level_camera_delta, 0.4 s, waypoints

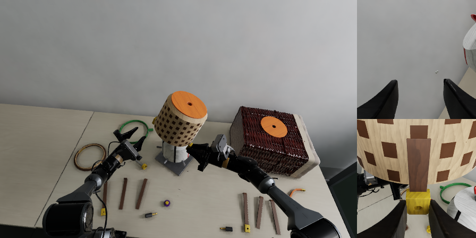R 71 634 402, -88 12 45, 47 29 84, 22. L -152 680 501, 53 -2 85, 55 76 -33, 48. Camera 962, 2 75 66, 100 -3 0

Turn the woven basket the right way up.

R520460400464498553478 L580390440556538541496
